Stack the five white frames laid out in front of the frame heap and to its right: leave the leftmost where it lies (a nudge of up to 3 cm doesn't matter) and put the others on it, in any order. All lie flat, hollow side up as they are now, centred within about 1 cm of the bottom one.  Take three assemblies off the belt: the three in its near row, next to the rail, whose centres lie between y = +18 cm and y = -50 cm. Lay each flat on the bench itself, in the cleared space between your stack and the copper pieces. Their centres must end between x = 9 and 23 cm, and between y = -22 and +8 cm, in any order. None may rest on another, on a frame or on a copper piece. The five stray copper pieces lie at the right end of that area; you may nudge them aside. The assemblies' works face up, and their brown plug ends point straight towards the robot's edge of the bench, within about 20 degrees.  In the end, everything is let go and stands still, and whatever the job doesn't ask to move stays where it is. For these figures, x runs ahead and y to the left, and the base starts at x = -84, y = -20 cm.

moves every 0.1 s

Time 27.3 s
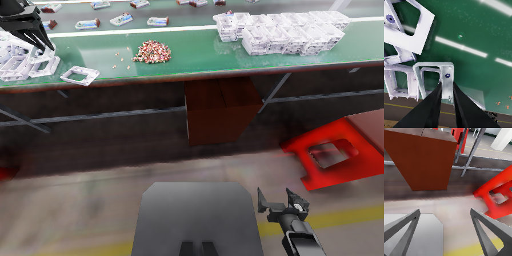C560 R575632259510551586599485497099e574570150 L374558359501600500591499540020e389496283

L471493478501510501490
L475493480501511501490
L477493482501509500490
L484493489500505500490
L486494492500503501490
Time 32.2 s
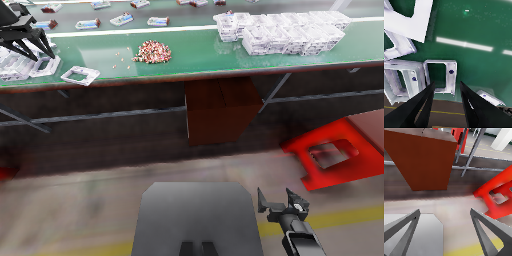C560 R575632259510551586599485497099e574570150 L374561353499600501596500528049e383495276

L509503502
L507503502
L507503502
L506502503
L507502503
L505502502
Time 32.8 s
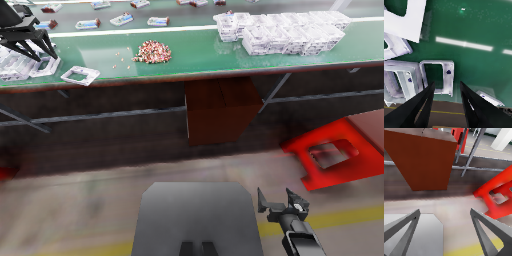C560 R575632259510551586599485497099e574570150 L375561353499600501596500527049e383496276

L503501501
hold
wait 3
L500503500
L500506499
L500508498
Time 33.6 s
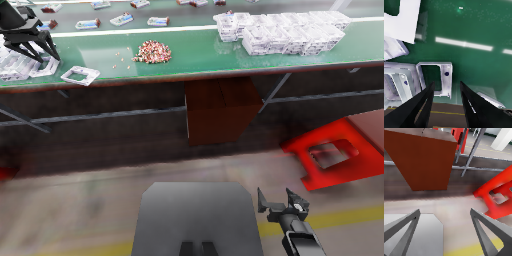C560 R575632259510551586599485497099e574570150 L376563353500600501596500527049e383496277

L499508497
L497508497
L497506497
L497503497
L497501498
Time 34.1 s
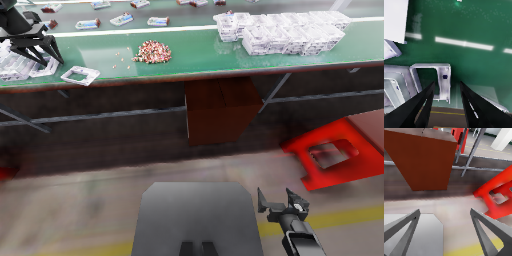C560 R575632259510551586599485497099e574570150 L377565353500600501597500526049e383497277

L496500498
L496500498
L496500497
L497500498
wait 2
L499500500500500500460
L499500500500500500460
L499500500500500500473
L499500500500500500490
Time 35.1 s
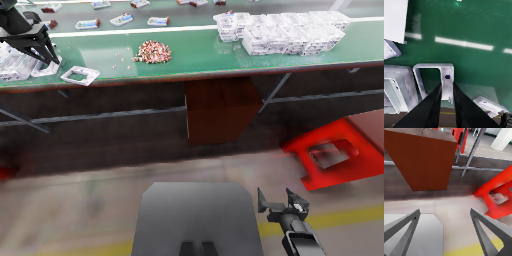C560 R575632259510551586599485497099e574570150 L377565353500600501597500526020e383497277

L499500500500500500490
L499500500500500500490
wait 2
L502491500
L504482501
L501468502501502500490
L497455503502504500490
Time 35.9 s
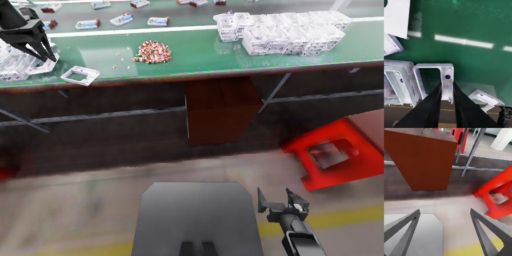C560 R575632259510551586599485497099e574570150 L378560352501600498597500524020e383496276

L481465498503503501490
L467482494503502501490
L461494488
L465496489501497500490
L472498491500498501490
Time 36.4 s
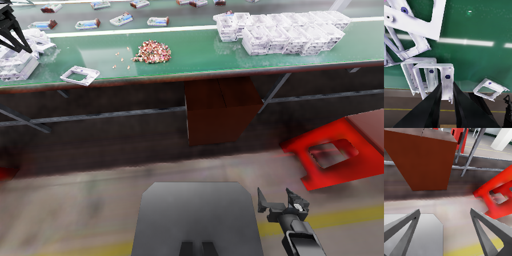C560 R575632259510551586599485497099e574570150 L367554350501600500598499518020e381494272

L478499493500500501490
L478499493
L479500492501499500490
L482502493
L487505494
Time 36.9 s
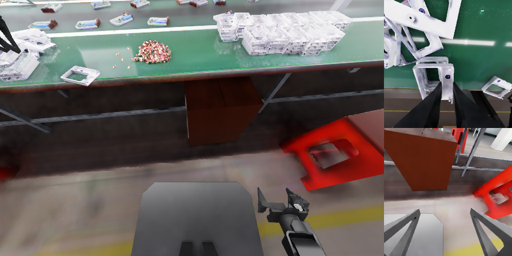C560 R575632259510551586599485497099e574570150 L361553348501600502599499517020e380495271

L491508495
L493509496
L493510496
L493509496
L493506496
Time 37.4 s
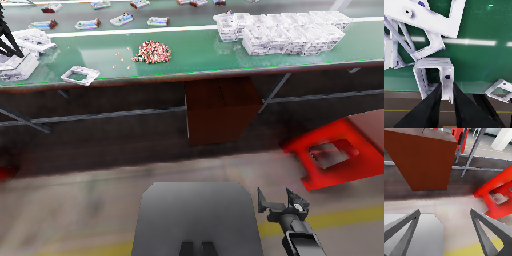C560 R575632259510551586599485497099e574570150 L360556348501600501599499516020e380496272

L494503496
L494501496
L494501497
L495501497
L495501497
L496501498
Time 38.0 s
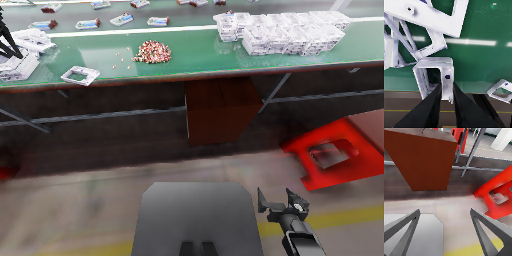C560 R575632259510551586599485497099e574570150 L359557347501600501599499517020e379496271

L497501498
hold
hold
hold
hold
hold
